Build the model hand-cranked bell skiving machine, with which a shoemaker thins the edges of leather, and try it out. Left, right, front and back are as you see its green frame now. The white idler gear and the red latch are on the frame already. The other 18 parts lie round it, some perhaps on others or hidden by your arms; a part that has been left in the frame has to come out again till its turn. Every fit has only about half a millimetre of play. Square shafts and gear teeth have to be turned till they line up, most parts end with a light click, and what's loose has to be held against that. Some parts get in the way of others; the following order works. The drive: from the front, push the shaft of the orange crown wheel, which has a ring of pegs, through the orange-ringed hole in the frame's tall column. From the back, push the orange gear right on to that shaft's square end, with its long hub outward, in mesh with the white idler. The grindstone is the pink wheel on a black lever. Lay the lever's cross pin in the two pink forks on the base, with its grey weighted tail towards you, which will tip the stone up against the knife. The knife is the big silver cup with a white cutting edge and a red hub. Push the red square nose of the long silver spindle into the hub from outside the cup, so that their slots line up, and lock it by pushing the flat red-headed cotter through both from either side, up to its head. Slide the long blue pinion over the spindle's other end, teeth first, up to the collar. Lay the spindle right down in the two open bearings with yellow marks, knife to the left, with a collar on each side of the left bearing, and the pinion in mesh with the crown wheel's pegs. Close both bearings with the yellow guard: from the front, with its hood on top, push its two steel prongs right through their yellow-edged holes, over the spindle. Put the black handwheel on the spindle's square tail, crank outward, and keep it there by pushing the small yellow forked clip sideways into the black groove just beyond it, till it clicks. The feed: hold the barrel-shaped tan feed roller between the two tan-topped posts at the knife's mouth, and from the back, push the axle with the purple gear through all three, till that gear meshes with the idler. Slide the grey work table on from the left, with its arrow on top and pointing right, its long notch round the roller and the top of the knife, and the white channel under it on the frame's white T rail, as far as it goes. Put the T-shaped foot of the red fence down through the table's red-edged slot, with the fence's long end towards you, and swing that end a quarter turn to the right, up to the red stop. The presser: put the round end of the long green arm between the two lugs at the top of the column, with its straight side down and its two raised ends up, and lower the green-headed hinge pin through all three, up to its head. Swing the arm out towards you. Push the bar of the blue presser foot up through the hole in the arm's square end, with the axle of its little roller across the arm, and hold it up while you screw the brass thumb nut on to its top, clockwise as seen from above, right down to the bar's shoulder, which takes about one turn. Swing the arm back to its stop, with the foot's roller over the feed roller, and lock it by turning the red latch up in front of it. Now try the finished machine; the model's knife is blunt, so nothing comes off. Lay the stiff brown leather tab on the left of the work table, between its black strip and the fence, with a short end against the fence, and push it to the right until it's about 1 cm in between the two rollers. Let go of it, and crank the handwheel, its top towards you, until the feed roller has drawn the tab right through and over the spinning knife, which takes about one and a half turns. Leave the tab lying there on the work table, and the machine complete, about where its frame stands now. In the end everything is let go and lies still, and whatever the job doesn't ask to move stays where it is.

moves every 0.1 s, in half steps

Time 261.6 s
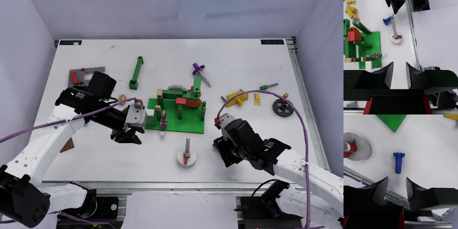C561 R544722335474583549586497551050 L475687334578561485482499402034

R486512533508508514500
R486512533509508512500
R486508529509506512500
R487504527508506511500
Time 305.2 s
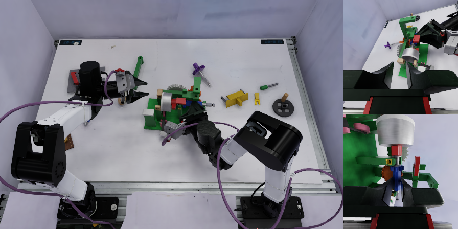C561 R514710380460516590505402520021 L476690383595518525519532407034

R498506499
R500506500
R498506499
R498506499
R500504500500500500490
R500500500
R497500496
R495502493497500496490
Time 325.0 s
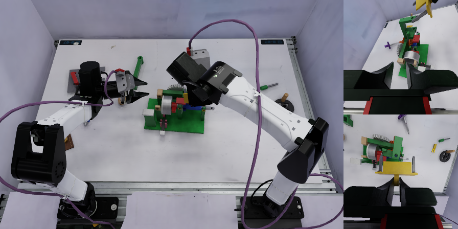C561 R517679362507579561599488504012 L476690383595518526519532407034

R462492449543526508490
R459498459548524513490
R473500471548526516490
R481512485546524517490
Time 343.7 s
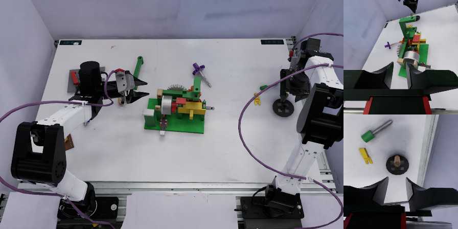C561 R609720388509597523599494486048 L476690383595518526519532407034

R506522506504494514500
R501518507505494512500
R496516507505494512500
R493512508505494512500
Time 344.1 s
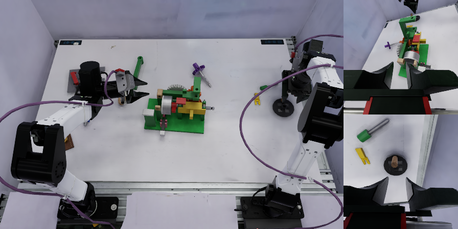C561 R610721387509597522599494486048 L476690383595518526519532407034

R491510509505494512500
R491510509505494512500
R493510508506494510500
R493510508504494509500
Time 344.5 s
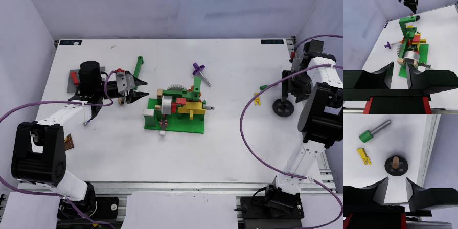C561 R610721388506597524599497487048 L476690383595518526519532407034

R494508506503496506500
R493508501
R494506499
R497502496
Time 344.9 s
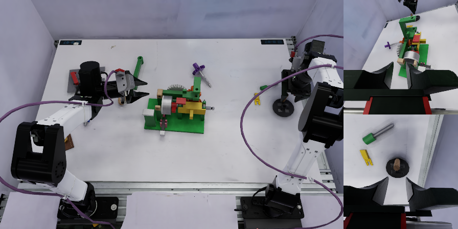C561 R610722389503597526599500489048 L476690383595518526519532407034

R498502495
R499504493
R499504493
R498502495
hold
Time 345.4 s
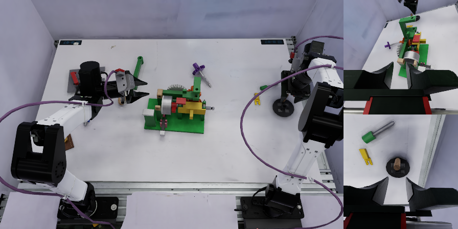C561 R609722389503597525599500489048 L476690383595518526519532407034

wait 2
R497510498
R493522496496500500500
R493522496
R496516500
R496512503
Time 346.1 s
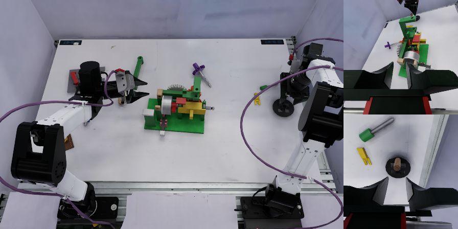C561 R609724388502597523599500489048 L476690383595518526519532407034

R496510503
R496508503
R497508501
R499516502
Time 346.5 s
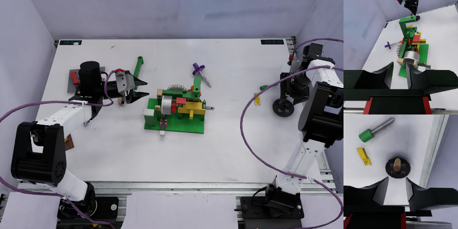C561 R609725388502597524599500489048 L476690383595518526519532407034

R500522504501500498500
R502526505
R502526505
R502522508504500497500
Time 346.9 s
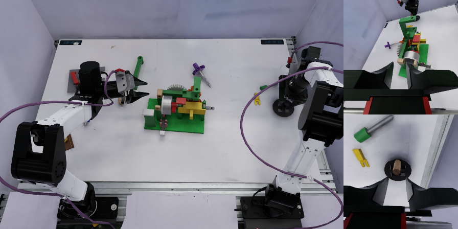C561 R609729388502597523599500489048 L476690383595518526519532407034

R502518508
R502516505
R501516507
R502516505
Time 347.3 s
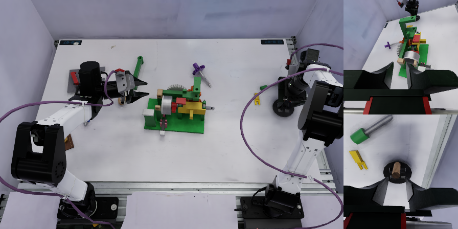C561 R609731388502597524599500489048 L476690383595518526519532407034

R502514505
R500508504
R500502504
hold
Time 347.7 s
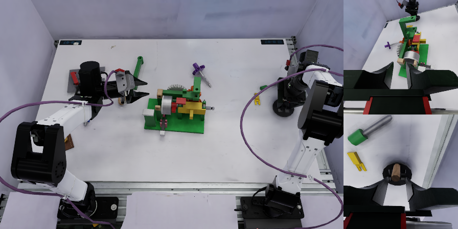C561 R609733388503597525599500489048 L476690383595518526519532407034

hold
hold
R500500500501500498460
R500500500501500498460
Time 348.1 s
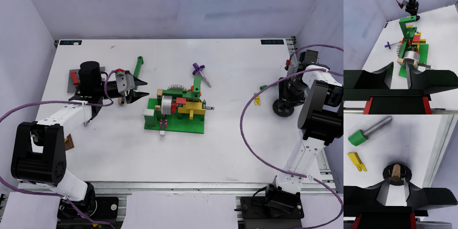C561 R609733388503597525599500489030 L476690383595518526519532407034

R500500500501500498462
R500498500500500500480
R500498500500500500479
R500498500500500500479
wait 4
R500490500
R500480500
R494464506504504505490
R487450511507506508490
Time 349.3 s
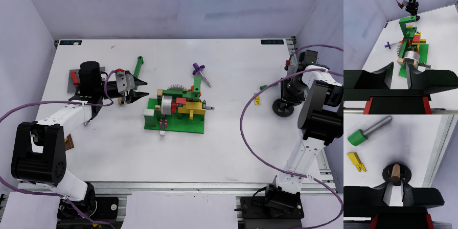C561 R609733388503597524599500489022 L476690383595518526519532407034

R469446526515512518490
R455440544525518525490
R440436558535522536490
R431428569542524540490
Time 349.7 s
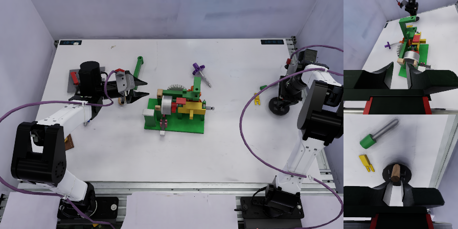C561 R604731391496596529598509481022 L476690383595518526519532407035

R427424574544524545490
R422426569543524547490
R419428567540522552490
R419426562539520554490
